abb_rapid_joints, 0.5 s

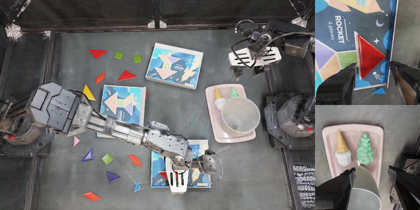R joints -34 -21 40 0 71 50, 127 -281 143, -2 -2 -100, 9 -100 2, 45. L joints -15 41 -23 -11 71 -13, -180 -26 46, -18 4 -98, -98 -1 18, 48. Camera -279 25 918, 37 -1 -93, -3 -100 0
T_ROB_R: MoveAbsJ [-34.3,-20.9,40.3,0.4,70.8,49.8], vmax, fine, tool0;
T_ROB_R: g_MoveTo 45.0;
T_ROB_L: MoveAbsJ [-14.7,41.3,-23.4,-10.8,71.3,-13.1], vmax, fine, tool0;
T_ROB_L: g_MoveTo 47.7;

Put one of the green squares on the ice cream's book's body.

T_ROB_R: g_MoveTo 45.4;
T_ROB_L: MoveAbsJ [-15.9,26.5,-3.9,-7.6,65.7,-1.5], vmax, fine, tool0;
T_ROB_L: g_MoveTo 47.1;
